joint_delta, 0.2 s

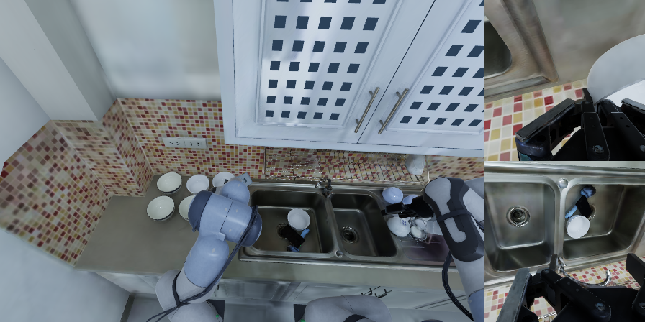R joints 7 -34 -46 -130 0 105 -37, 339 -500 567, 24 33 -91, -8 94 32, 88. L joints -43 30 31 -132 -5 195 -3, 656 146 297, 63 6 -78, 13 97 19, 7. Camera -105 68 1345, 67 3 -74, 5 -100 0

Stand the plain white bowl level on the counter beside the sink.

L479576504538444542455494
